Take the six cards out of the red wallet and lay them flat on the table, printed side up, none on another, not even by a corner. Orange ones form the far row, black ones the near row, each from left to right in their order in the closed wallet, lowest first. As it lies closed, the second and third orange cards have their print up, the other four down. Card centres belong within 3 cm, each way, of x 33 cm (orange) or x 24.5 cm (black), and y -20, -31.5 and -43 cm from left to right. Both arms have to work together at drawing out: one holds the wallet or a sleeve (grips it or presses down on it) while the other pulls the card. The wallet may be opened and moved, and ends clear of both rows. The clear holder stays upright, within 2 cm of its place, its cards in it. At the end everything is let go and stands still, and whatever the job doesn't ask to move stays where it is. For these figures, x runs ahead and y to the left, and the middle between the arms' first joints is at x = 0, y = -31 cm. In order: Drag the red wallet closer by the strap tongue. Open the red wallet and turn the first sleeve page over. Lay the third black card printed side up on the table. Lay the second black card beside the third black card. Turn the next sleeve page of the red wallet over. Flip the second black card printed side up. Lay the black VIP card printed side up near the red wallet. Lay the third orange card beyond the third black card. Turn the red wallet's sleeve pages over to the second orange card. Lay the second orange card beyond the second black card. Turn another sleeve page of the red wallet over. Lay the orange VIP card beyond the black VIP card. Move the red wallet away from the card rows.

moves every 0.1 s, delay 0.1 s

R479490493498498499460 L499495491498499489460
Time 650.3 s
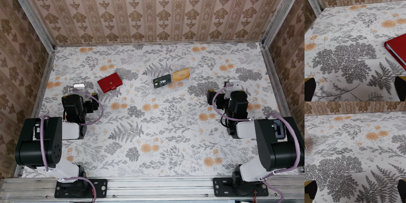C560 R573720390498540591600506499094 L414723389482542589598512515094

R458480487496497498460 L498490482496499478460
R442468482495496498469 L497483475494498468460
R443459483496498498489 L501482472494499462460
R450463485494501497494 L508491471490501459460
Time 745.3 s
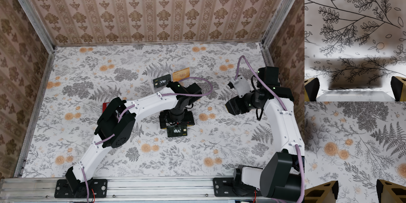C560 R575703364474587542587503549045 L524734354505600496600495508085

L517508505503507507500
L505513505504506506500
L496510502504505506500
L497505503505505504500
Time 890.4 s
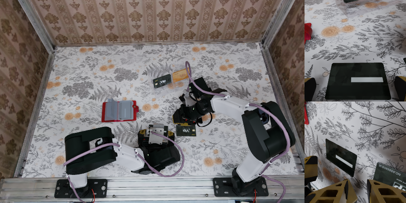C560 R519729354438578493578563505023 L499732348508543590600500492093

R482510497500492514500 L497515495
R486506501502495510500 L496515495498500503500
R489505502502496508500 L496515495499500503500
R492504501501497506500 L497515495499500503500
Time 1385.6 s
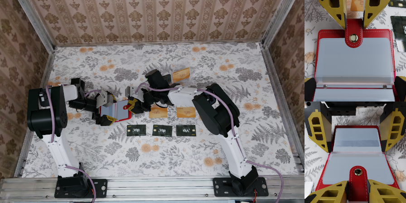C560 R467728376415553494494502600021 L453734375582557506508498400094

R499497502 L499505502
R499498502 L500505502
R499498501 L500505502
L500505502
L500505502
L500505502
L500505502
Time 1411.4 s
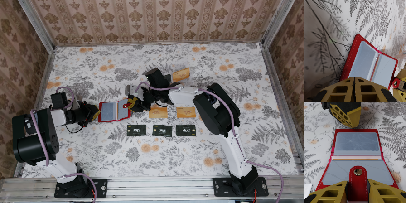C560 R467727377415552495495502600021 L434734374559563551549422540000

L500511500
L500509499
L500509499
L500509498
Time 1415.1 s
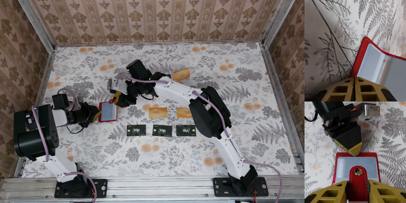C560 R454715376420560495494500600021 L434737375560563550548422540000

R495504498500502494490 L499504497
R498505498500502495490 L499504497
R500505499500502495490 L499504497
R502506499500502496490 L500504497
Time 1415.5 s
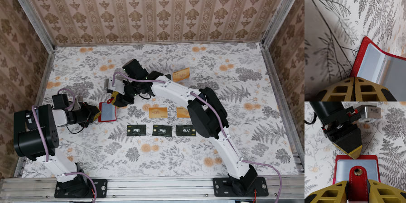C560 R452714376422562495494500600021 L434737375560563550548422540000

R502506499500502496490 L500504497
R502506499500502496490 L499504497
R502506499500502496490 L499504497
R503506499500502496490 L499504497
R503506499500502497490 L500504497
R502506499500502497490 L499504497
R502506499500502497490 L499504497
R503506499500502497490 L499504497
R503506499500502497490 L500504497
R502506499500502497490 L499504497
R499505498500502496490 L499504497
R495505498500502496490 L499504498
R492504498500502496490 L499504497
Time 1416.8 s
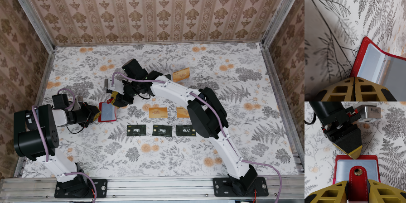C560 R451714376422563495495500600021 L434737375560563550548422540000

R491504498500502496490 L499504497
R491504498500502495490 L499504497
R492505497500502495490 L500504497
R495505498500502495490 L500504497
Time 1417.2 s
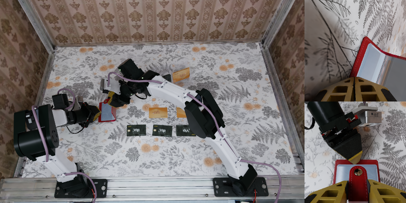C560 R448714376423563496495500600021 L434737375560563550548422540000

R496506498500502496490 L499504497
R495506498500502496490 L499504497
R496506498500502496490 L499504497
R495507498500502496490 L499504497
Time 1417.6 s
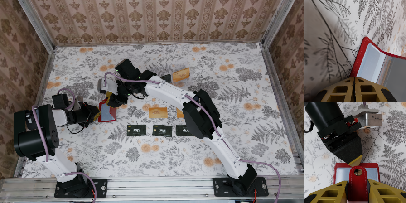C560 R445714376423564496495500600021 L434737375560563550548422540000

R494507498500502495490 L499504497
R495507498500501495490 L499504497
R498507498500501496490 L499504497
R502506498500501496490 L499504497
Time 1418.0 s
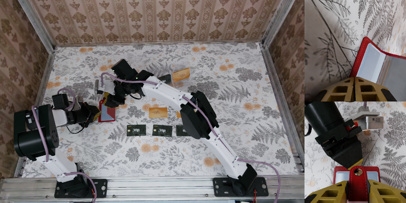C560 R443714375424565496495500600021 L434737375560562550548422540000

R503506498500502496490 L499504497
R503506498500502497490 L500504497
R503506498500502497490 L500504497
R503506498500502497490 L499504497
R503506498500501496490 L499504497
R503506498500501497490 L499504497
R503506498500501497490 L499504497
R503506498500501497490 L499504497
R503506498500501497490 L499504497
R503506498500501497490 L499504497
R503506498500501497490 L499504497
R503506498500501497490 L499504497
R503505498500501497490 L499504497
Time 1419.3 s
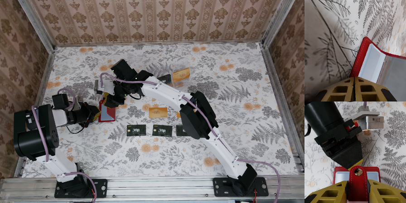C560 R443715375425565496495500600021 L434737375560562550548422540000

R503504498 L499503497
R502501499 L500503497
R501499499 L500503497
R501497499 L500503497
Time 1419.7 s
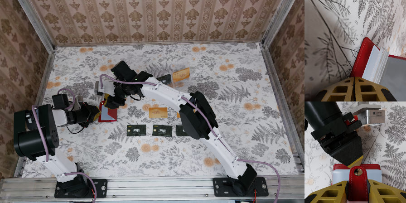C560 R443717375426567497496500600021 L434737375560562550548422540000

R501497499 L499503497
R500497499 L500503497
R500496499 L500503497
R500496499 L500503497
R500496499 L499503497
R500496499 L499503497
R500496499 L500503497
R500496499 L500503497
R504495499 L500503497
R508494499500500502490 L499503497
R513494500 L500503497
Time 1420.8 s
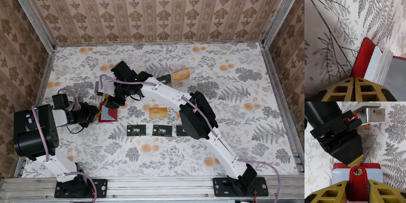C560 R444717375426568497497500600021 L434737375560562550548422540000

R517493500499499503490 L500503497
R518494501499499503490 L500503497
R518495501500498504490 L499503497
R518496500499498505490 L499503497
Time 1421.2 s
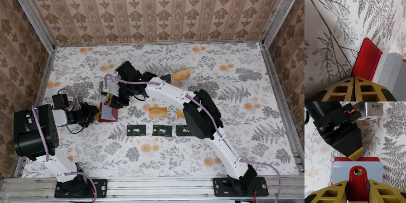C560 R449717375426567498498500600021 L434737375560562550548422540000

R518497500499498506490 L500503497
R517497500499498508490 L500503497
R517498500499498509490 L500503497
R517501500499497509490 L499503497
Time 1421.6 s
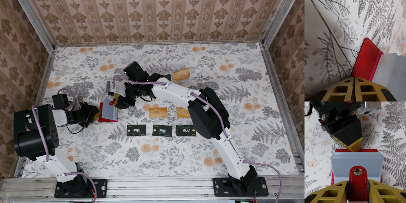C560 R454717375424565498498500600021 L434737375560562550548422540000

R515502501499497509490 L500503497
R510501500500497507490 L500503497
R508501499499497507490 L500503497
R507502499499497506490 L499503497
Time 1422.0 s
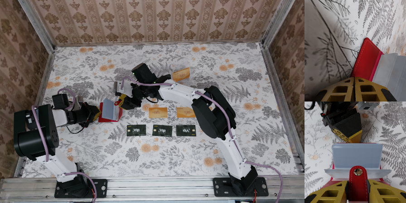C560 R459719376421561498498501600021 L434737375560562550548422540000

R507503500499498506490 L499503497
R505501499499497506490 L499503497
R505502500500498505490 L500503497
R505503500500498505490 L500503497
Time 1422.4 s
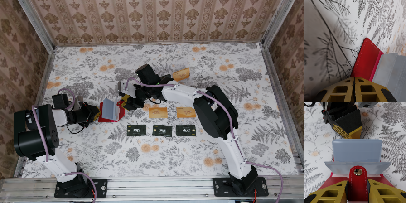C560 R462720376419559498498501600021 L434737375560562550548422540000

R506503501500498505490 L500503497
R505502502500498505490 L500503497
R501499501500498505490 L500503497
R499496501500498505490 L499503497
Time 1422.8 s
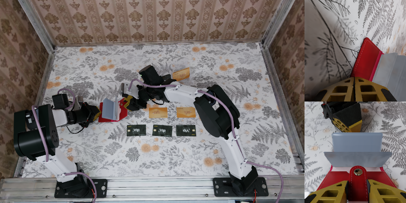C560 R464722376419558497497501600021 L434737375560562550548422540000

R497494501500499505490 L499503497
R496494501500499505490 L499503497
R496494501500499505490 L500503497
R496494501500499505490 L500503497
R496494501500499505490 L500503497
R496494501500499505490 L500503497
R496494501500499505490 L500503497
R496494501500499505490 L500503497
R496494501500499505490 L499503497
R496493501500499505490 L499503498
R496493501500499505490 L499503497
R499498501500499505490 L500503497
R502503501500499506490 L500503497
R504507502500499506490 L500503497
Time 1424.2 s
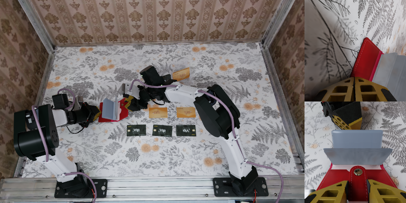C560 R465724376419558497497501600021 L434737375560562550548422540000

R503507502500498506490 L499503497
R501505502500498507490 L499503497
R501507502500498508490 L500503497
R502510502500498508490 L500503497
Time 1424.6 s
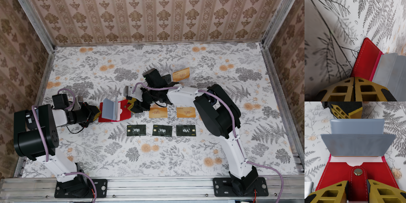C560 R468728376419558498498501600021 L434737375560562550548422540000

R500509502499497508490 L500503497
R498504502500497508490 L500503497
R497501501500496509490 L500503497
R497500501500496509490 L500503497
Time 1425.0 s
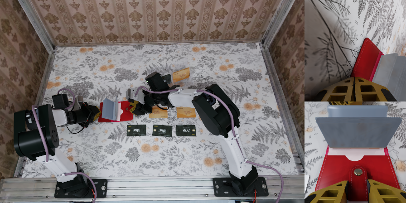C560 R469732376418558498498501600021 L434737375560562550548422540000

R497500501499496509490 L499503497
R498501501499496508490 L499503497
R498501501500496508490 L500503497
R498500501500496508490 L500503497
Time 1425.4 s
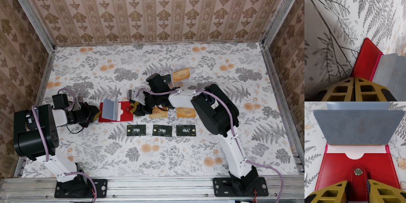C560 R469734376417556498498501600021 L434737375560562550548422540000

R498499501500497508490 L500503497
R498499501499497507490 L499503497
R498498501499497507490 L499503497
R498498501500497506490 L500503497
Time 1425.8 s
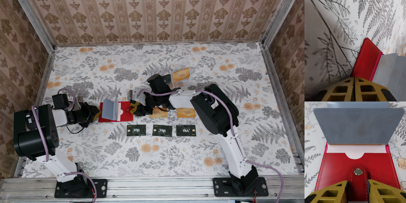C560 R470734376416555498498501600021 L434737375560562550548422540000

R498498501500497506490 L500503497
R498498501500497506490 L500503497
R498498501499497506490 L500503497
R498498501499497506490 L500503497
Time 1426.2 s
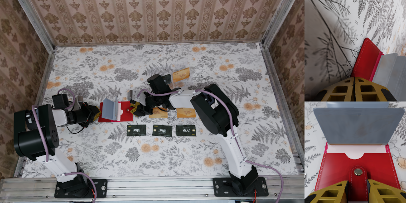C560 R470734376416554498498501600021 L434737375560562550548422540000

R498498501500497506490 L500503497
R498498501500497505490 L499503497
R498498501500497505490 L499503497
R498498501499497505490 L499503497
R498498501499497505490 L500503497
R498498501500497505490 L500496497
R498498501500497505490 L499488497
R498498501500497505490 L498480498498499501500
R498498501500497505490 L499473498
R498498501499497505490 L502461500
R498498501500497505490 L504449506504501500500
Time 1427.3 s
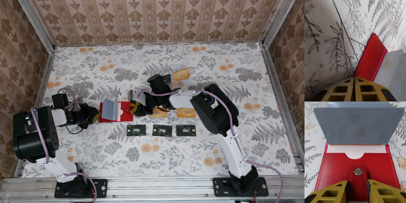C560 R470735376416554497498501600021 L434737372558567547549426546000

R498497501500498504490 L512447511507501499500
R498497501500498503490 L522453512508501498500
R498497501501499503490 L531466509506501497500
R498497502 L532474509505500497500
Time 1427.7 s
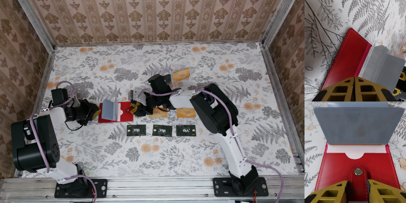C560 R469735375415552496496502600021 L437729373557568546551427546000

R498497502 L521484509506499497500
R498497502 L511492510508499497500
R498497502 L499495511509499497500
R498497502 L495497513510500497500
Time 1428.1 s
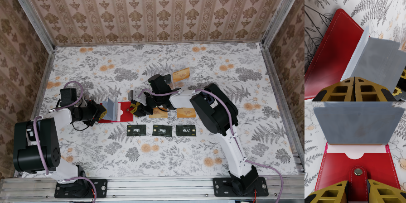C560 R469735375415552496496501600021 L442731371556570544551429548000

R499497502 L493498514510501497500
R499497502 L492498513511501497500
R499497502 L496491513512503497500
R500497502 L499489513512504497500
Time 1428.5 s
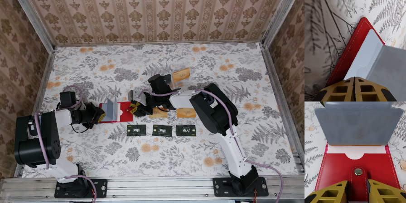C560 R469735375414551496496501600021 L439736371555571544549430551000

R500498502 L499490513512504497500
R500498502 L499492511511504497500
R500498502 L499494509509503498500
R500498502 L499497506508503498500
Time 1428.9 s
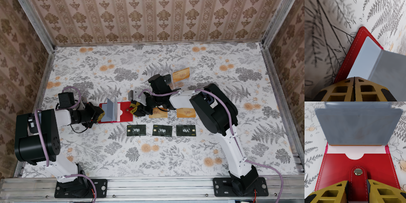C560 R469735375414551496495501600021 L438737373557568547549427548000

R500498502 L499499505507502499500
R500498502 L498501504506502499500
R500498502 L498504503505502500500
R500498502 L498504502504502501500
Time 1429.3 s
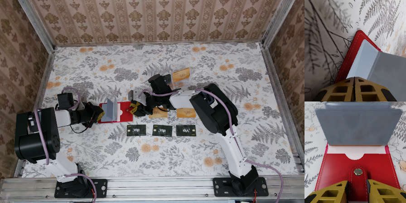C560 R469734375414551496495501600021 L438737374559565548547424545000

R500498502 L498504501503502502500
R500498501 L498504500502501502500
L498504500502501503500
L498504500502501503500
L498504500502501503500
L498504500502501503500
L498504500502501503500
L498504500502501503500
L498504500502501503500
L498504500502501503500
L498504500502501503500
L498504500502501503500
L495499500502501503500
L492493500502501503500
L490487499501502504500
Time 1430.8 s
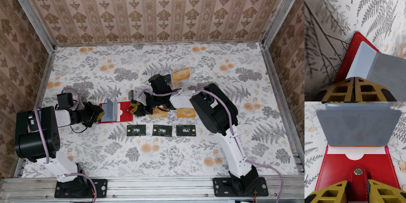C560 R469734375414550495495501600021 L438737375560563549547423543000

L488480500500503505500
L489469501497509510500
L490458502496514514500
L495450504496518516500
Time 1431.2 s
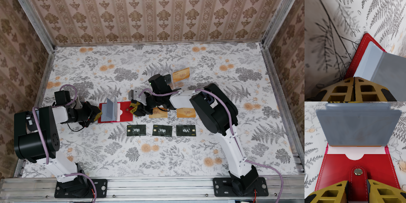C560 R469734375414550496496502600021 L435736374557571542553429547000

L500450499495520517500
L508458492492520518500
L514465489490519519500
L516471489490517519500
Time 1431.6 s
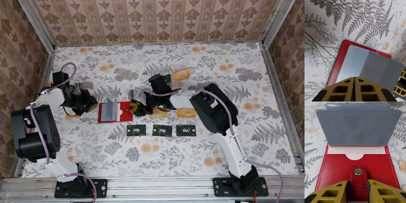C560 R469734376413550496496502600021 L433724377547583529572444541000

L515475491490516519500
L519483493491513519500
L521487495493510517500
L518489496496507512500
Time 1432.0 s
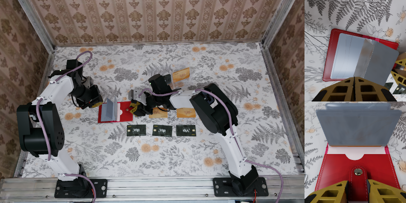C560 R469734376413550496496502600021 L439720376532594513588465532000

L515489498497504510500
L513488502499501508500
L514487504500501507500
L515487504500501505500
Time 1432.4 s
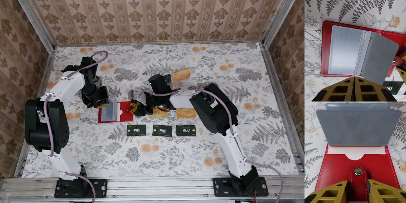C560 R469734376414550496496501600021 L444721375520598505594479527000

L511486504501499503500
L508489504
L507491503
L508494504502498498500
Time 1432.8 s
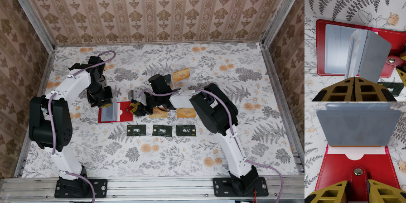C560 R469734376414550496495501600021 L446722375515599503596485525000

L508494504502499498500
L508494504502499498500
L508493504503499497500
L508491505504499497500
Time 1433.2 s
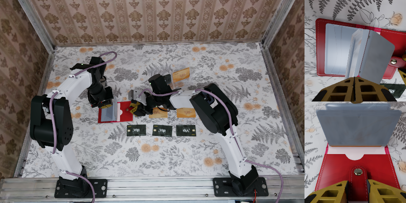C560 R469734376414550496495501600021 L446723374514599502596486526000

L508491505504499497500
L508491504504499497500
L508491505504499496500
L508491505504499496500
L508491505504499496500
L508491505504499496500
L508491505504499496500
L507491504503499497500
L506491504503499497500
L505491503503499497500
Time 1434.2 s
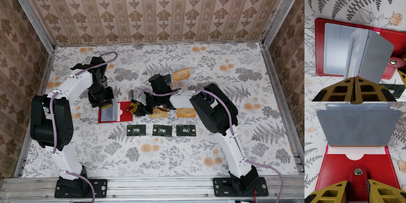C560 R469734376414550496496501600021 L447723374514599502596486526000

L504491504503499497500
L504491504503500497500
L504491504503500497500
L504491504503500497500
L504491503503500497500
L504491504503500497500
L504491504503500497500
L504491504503500497500
L505496504503500498500
L506502504503500499500
L506506504
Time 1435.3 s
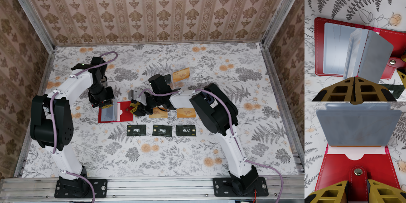C560 R469734376414550496496501600021 L447723375514599503595486527000

L505511502502501500500
L498511501
L492511501
L487510501501500499500
